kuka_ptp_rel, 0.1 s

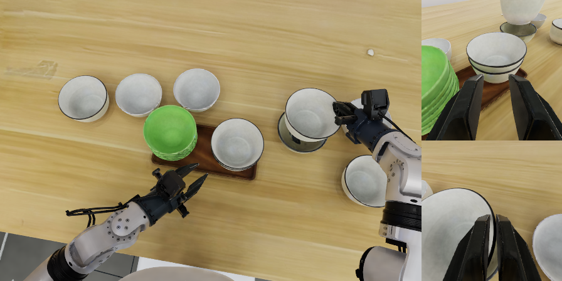R joints -40 -57 19 31 54 44 29, 424 -239 139, 75 38 -55, 33 -92 -19, 6. L joints 6 37 -29 -48 -35 41 9, 249 23 114, 73 -61 -31, -64 -77 1, 24. Camera 123 -20 693, 32 5 -95, 15 -99 0

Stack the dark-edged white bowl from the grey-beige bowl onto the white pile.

R: PTP_REL {A1 1.63, A2 -0.17, A3 -1.21, A4 -3.75, A5 1.86, A6 1.36, A7 -2.43}
R: GRIP(0.0)
L: GRIP(24.5)
